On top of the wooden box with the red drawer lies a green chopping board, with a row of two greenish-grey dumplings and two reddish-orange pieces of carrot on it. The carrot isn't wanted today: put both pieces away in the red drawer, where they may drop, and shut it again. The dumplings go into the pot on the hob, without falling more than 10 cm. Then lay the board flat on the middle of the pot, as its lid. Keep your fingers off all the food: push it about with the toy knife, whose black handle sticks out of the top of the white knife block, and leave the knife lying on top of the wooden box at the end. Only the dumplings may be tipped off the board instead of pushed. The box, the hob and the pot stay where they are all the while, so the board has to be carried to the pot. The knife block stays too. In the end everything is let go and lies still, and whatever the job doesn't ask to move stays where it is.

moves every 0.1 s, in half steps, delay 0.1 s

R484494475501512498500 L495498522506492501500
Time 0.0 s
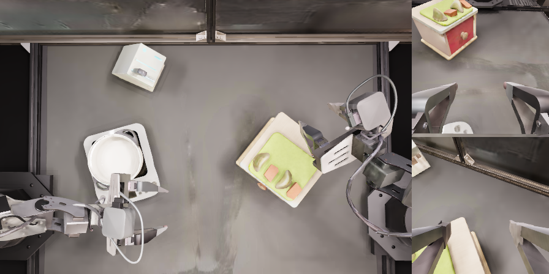C587 R546665272456566560414487451066 L477678223585553494504505600065

R470490450503526497500 L487494542513484501500
R461484448507520496500 L487492540509484502500
R457474449509520496500 L487492542506482501500
R457470449510528498500 L487490550508482498500
R460472452508524498500 L488490546505484497500
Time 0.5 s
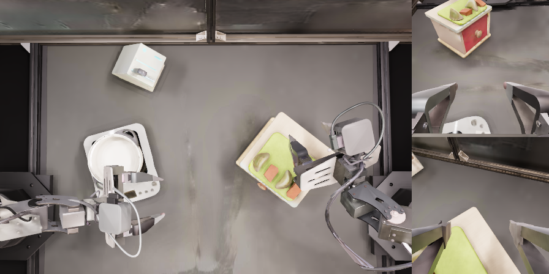C587 R542665263469567568406489468066 L474677231584554505497495600065

R458474446507524496500 L487490548504482493494
R458472444508530498500 L486488553508482490494
R461476450506524499500 L488490544506484490500
R460476444506524499500 L489488548508482490500
R457474440506530499500 L486488555514478489500
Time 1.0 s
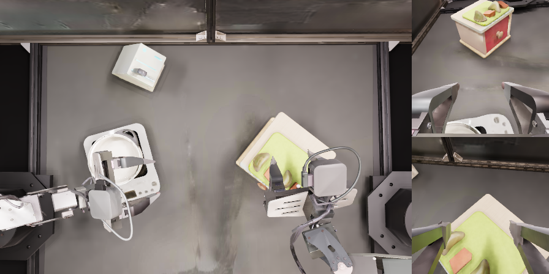C587 R534662251487565575401494488066 L471676241585550517488487598060

R464476445506526499500 L489488548512480489500
R461474441504526501500 L487488548512476489495
R458474438506532501500 L484492555518474490495
R467478448504526501500 L488492544515478492500
R469486446504526499500 L486494546517476494500
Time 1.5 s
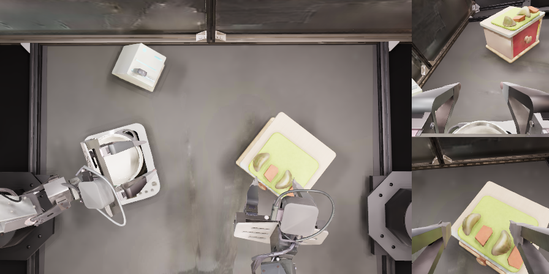C587 R527660239507561579401497511066 L468673254584540537471476593056

R466492442504532501500 L484490553523470494500
R468510444506536501500 L482490564526464496495
R473524449506536499500 L481486566526462498495
R482542461506534499491 L483486566523460501494
R489554472506534499491 L487482565522460499500
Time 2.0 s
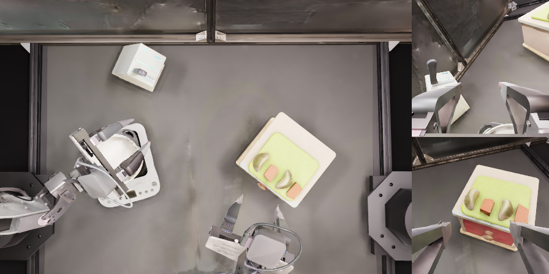C587 R521665228529557577407500536065 L463671268572531562450460577051

R494534483502522501495 L496482542516474496500
R496536493502520501494 L497482538514478497500
R498546499503524503494 L496482542514476499500
R500544500502522501500 L498482542514478499500
R503538503502520501495 L499486546510478500500
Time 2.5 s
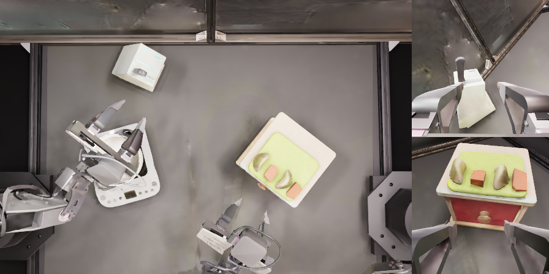C587 R520679224544554572414500552053 L459669279556523579436451559048

R506532507503516503500 L501490547508480498500
R506528509501514504500 L502490545508482498500
R504514507501510504500 L504488532506488499500
R507508511500506502500 L508492527503490497500
R510504514 L510492526501492498500
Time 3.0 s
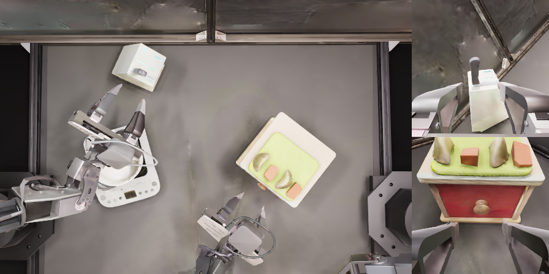C587 R522688225551553568420500560049 L457669288545520587431447548048

R511502514 L512492524501494498500
R509498512 L509492522
R509494510 L511492520501496498500
R509494512 L513492520
R509494512 L513492520500496498500
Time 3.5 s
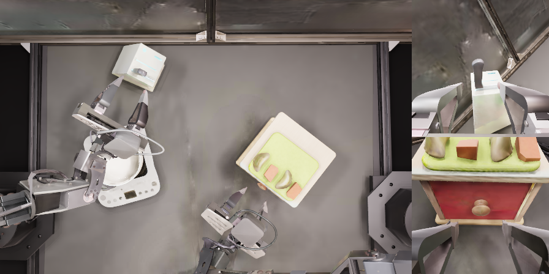C587 R524692228552553567420501561049 L458669292541520589429446545048

R507490511501504504500 L512492516
R502482508501504506500 L509492510
R501480504 L507490504
R498480500 L507488504
R500480500 L507488504
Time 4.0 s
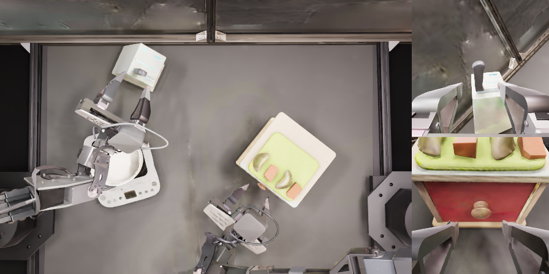C587 R525694229553553567421501562049 L459669294540520589429445544048

R500480500 L505490503
R498480500 L502494501
R498484500 L502496500
R500492502 L502496500
R498496500
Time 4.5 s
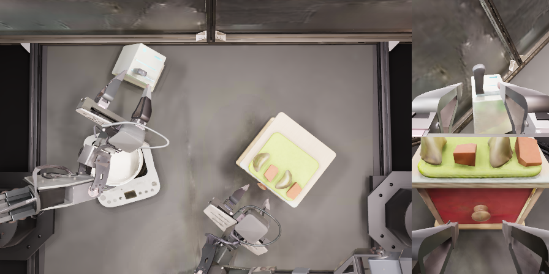C587 R525692229552554566422499562049 L459669295540520589428446544048

L502496500
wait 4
R509508510 L503502512
R515516519 L508502525501498498500
R521522526 L508506535
R521522528 L510512535
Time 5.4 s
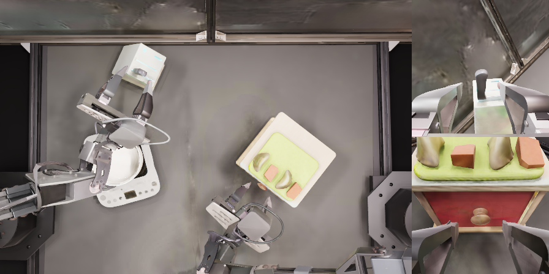C587 R526693231552553567422499562049 L460667297540518590427447543048

R514516517500500500460 L508510523500500500460
R506508509500500500460 L504510509499500502460
R503504503500498498466 L504506501499500502466
R501502504500498498477 L503508497499500502485
R502502501500498498477 L501510498500500502489
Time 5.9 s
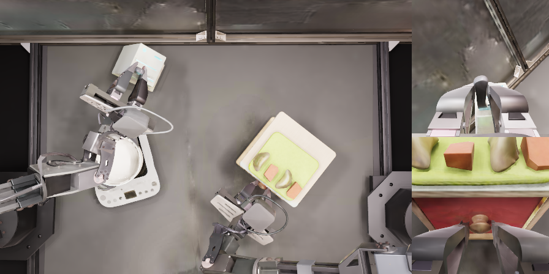C587 R528695234552554566422499562024 L461668301539518590427447543012

R500502502500498500477 L501508498500500502489
L501506498499500502489
R497502497 L514484489
R491502490 L529456483
R491502488 L523456484
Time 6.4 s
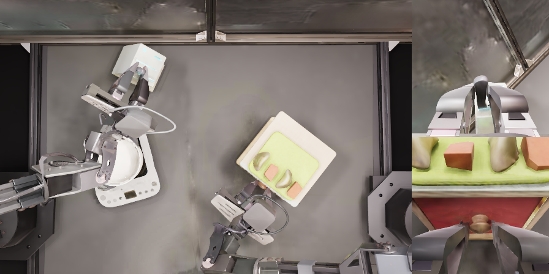C587 R528695234552554567422499562024 L462667301538520590428445542011

R483500481 L530440480
R477502471 L534428480
R479500470 L530438480
R476500467 L532436480501502494490
R473500463 L534428480
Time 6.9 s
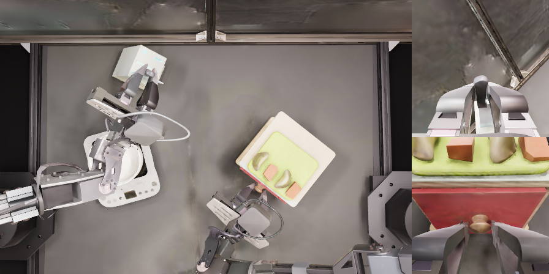C587 R526695231553553566422499563024 L468657297538520590428445543011

R476500469 L527440483
R475500463 L538444477499508494490
R472500459 L547444474497512495490
R468500454 L565448464492524492490
R467500455 L575458460489534488490
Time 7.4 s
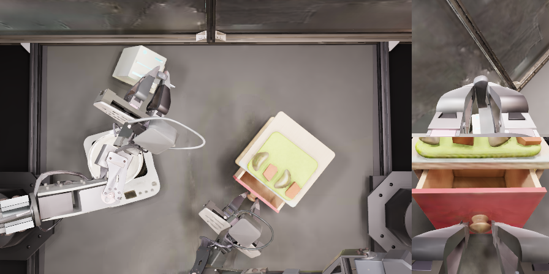C587 R521695226553553566422499563024 L477648293543522588430447547011

R478500466 L551472471492524492490
R486498477 L553474471492526492490
R492500485 L562474467489532490490
R492500485 L551476473492528492490
R495500487 L551474473492528492490
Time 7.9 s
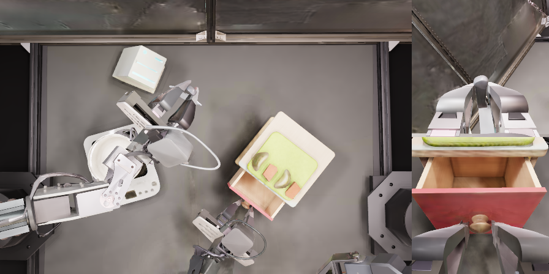C587 R519695223553553566422499563024 L491646285562527574440455567011

R493500487 L561472473487532491490
R495500489 L549472480490524492490
R496500491 L551476480490526492490
R499502496 L563480473488530493490
R500500498 L548486478490524494490
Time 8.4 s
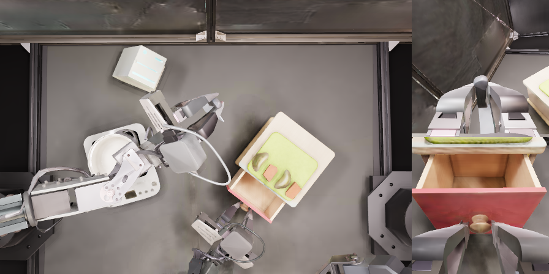C587 R518695221552553567422499562024 L504644278577530556454464582011

L550484478490526494490
L563484473488532493490
L549484480490524494490
L552482477490526494490
L561482471486532493490
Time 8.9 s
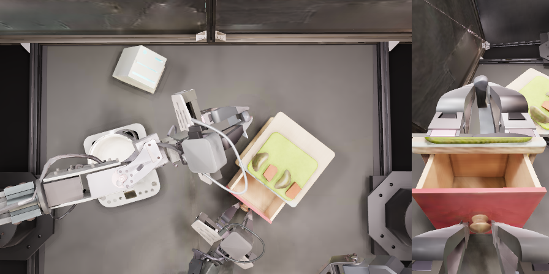C587 R518695221552553567422499562024 L517643270588531536472473592011

L548480478490526492490
L550480478488526493490
L561478473487530491490
L548480478490524492490
L550478476490526492490
